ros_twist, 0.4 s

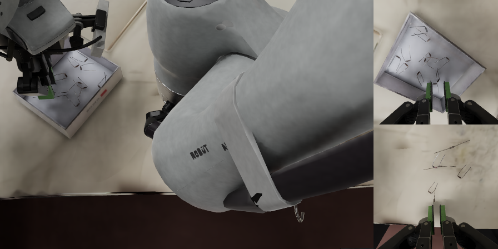R 226 -3 39, -3 0 -100, 10 -100 0, 12. L 322 225 34, -14 3 -99, -99 -3 14, 21. Camera -14 2 689, 38 1 -93, -1 -100 -2

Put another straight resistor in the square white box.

right_twist: {linear: {x: -0.001, y: 0.001, z: -0.013}, angular: {x: 0.01, y: -0.06, z: -0.23}}
right_gripper: {position: 0.012}
left_twist: {linear: {x: 0.000, y: 0.000, z: 0.000}, angular: {x: 0.00, y: 0.00, z: 0.00}}
left_gripper: {position: 0.022}
